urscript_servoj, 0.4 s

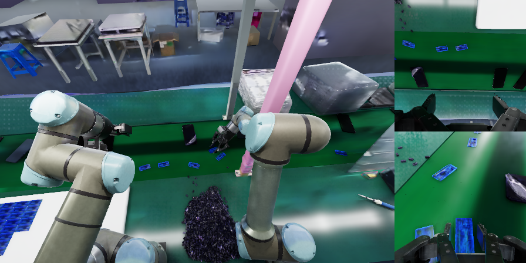R joints 81 -59 103 -112 -56 55, 545 -76 17, -22 60 -77, 94 34 0, 43. L joints 72 -127 112 -103 -81 -16, 370 343 427, 49 1 -87, -1 100 0, 87. Camera -71 65 939, 64 -4 -77, -8 -100 -2
servoj([1.4200, -1.0268, 1.7958, -1.9613, -0.9831, 0.9679]) # right
rq_move(129) # right
servoj([1.2545, -2.2226, 1.9491, -1.7918, -1.4184, -0.2781]) # left
rq_move(2) # left

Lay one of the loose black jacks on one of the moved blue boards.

servoj([1.4200, -1.0537, 1.7880, -1.9259, -0.9830, 0.9679]) # right
rq_move(12) # right
